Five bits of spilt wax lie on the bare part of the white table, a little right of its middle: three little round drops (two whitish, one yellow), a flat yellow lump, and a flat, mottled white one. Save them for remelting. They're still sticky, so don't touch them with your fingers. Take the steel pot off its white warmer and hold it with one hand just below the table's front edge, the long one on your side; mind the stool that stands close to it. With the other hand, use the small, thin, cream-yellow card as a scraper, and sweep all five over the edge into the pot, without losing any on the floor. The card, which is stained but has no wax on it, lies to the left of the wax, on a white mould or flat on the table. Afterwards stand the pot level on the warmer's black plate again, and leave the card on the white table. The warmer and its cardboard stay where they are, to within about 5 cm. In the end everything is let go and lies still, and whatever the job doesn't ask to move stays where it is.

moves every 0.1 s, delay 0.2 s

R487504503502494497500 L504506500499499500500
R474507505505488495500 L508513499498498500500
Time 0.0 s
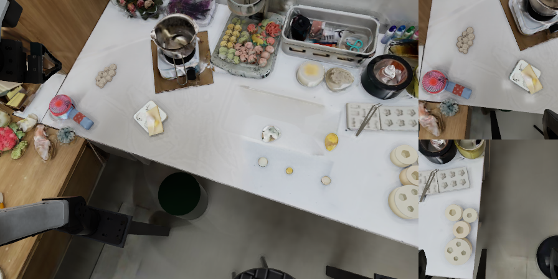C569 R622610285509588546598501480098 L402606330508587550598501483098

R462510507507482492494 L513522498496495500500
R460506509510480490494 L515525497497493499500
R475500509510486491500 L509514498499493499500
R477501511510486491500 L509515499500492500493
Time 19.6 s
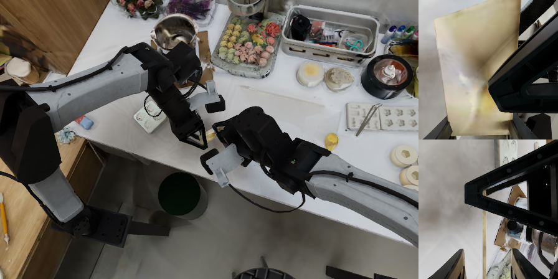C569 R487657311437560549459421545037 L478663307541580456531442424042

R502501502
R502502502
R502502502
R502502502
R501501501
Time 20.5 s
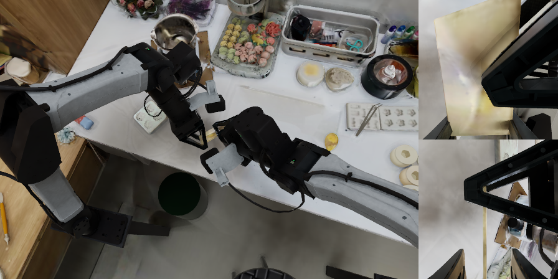C569 R487657311438560550459421545037 L478663307541580456531442424042

R503500497499500500485
R503500497500499500470
R503500497500499500478
R503500497500499500493
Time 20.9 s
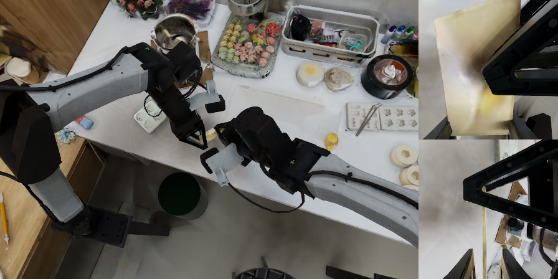C569 R487657311438560550460421546015 L478663307541580456531442424042

R503500497
R503499497
R503499497
R503499497 L501500499500500500517
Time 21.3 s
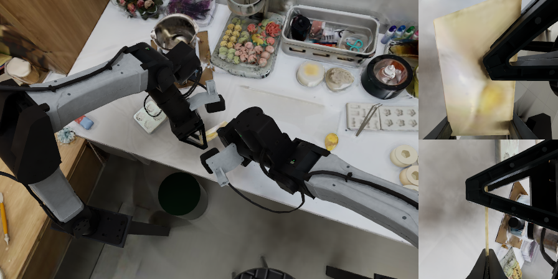C569 R487658311438561550460421546001 L478663307541580456531442424042

R503499497 L501500499500500500517
R502498498 L501500499500500500510
R501494499
R501493500
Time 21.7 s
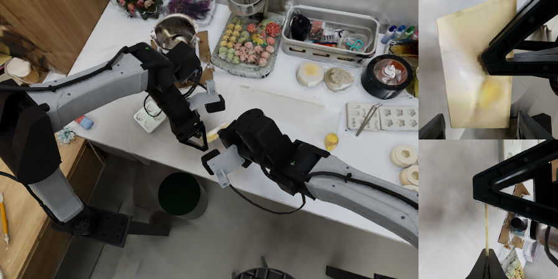C569 R488659311438561550459421546001 L478663307541580456531443424058

R500494499
R500497499 L497489503501498497500
R501500500 L494478507502496495500
R501502500 L491465512503494492500
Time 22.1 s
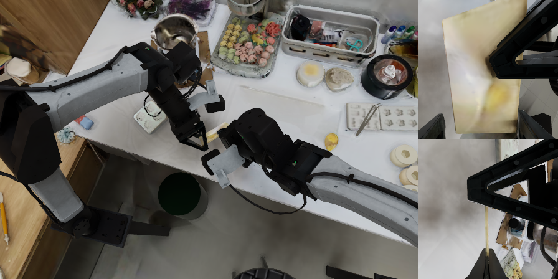C569 R487657311437560550460421546001 L478663307541580456531443424058

R501502500 L488458515502493490500
R500502499 L490465512501494491500
R507501498494505500500 L494474510502490496500
R514501496488510501500 L496482507503487500500
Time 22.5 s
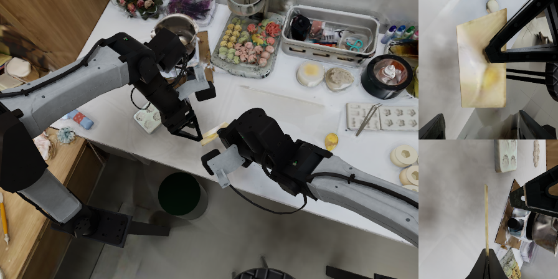C569 R487657311437560550460420545001 L475654311549579464532445423058

R520499495483515502500 L496485510505482504500
R523497495480518503500 L495489515507478506500
R526498497478520503500 L494494518507476508500
R528499499477522502500 L494497521507475508500
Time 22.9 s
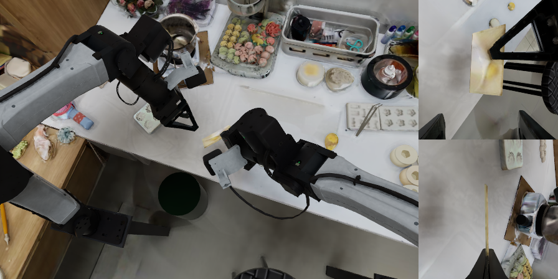C569 R490657308440564548463425555001 L473646314554580474541448425058

R528498500477522503500 L495499523508475509500
R526494500478522503500 L495499522509475509500
R525492499478522504500 L495498523509474508500
R524492498478521504500 L494498524510474508500
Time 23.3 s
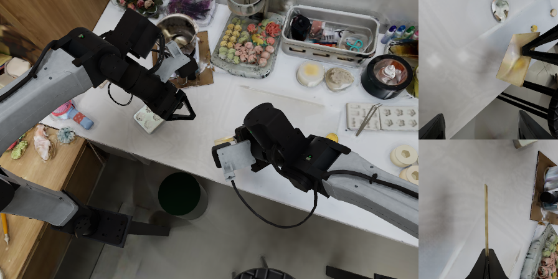C569 R498658307448574543475439575001 L471642319552585493561457433058

R524493497478521504500 L494499525510473508500
R524494496477521504500 L494500525510474508500
R524494496477521504500 L494500526511473508500
R524494495477521504500 L493498527512473508500
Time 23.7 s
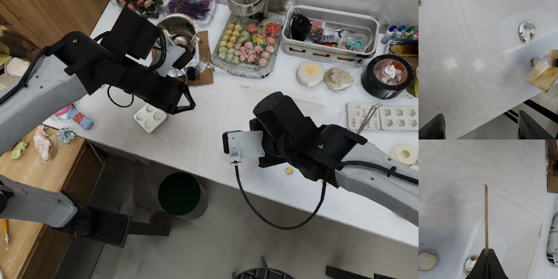C569 R505657307454580538490452587001 L469641324545589509576467445058

R524494495477521504500 L493497527513473507500
R524494494477520504500 L493496528513473507500
R524494494477520504500 L494497530513473507500
R523495494477519504500 L495498531514473507500
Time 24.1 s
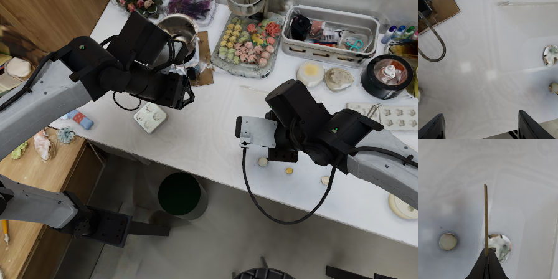C569 R513656306459587529511474596001 L467641328531591527591479464058

R516496495483514502500 L495502531513473508500
R508497495489509501500 L494506529512473508500
R502499495493505501500 L495504523510479506500
R500500497495503501500 L494503521509481506500
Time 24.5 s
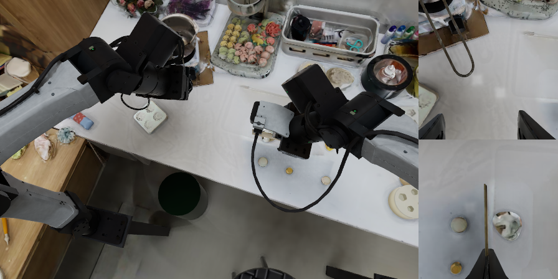C569 R520655306460590520527490596001 L466640334517589542598488485058

R499500499496502501500 L494502519509482506500
R499499500497502500500 L495504519509483507500
L495506514507487506500
R500501502 L494506513506487507500
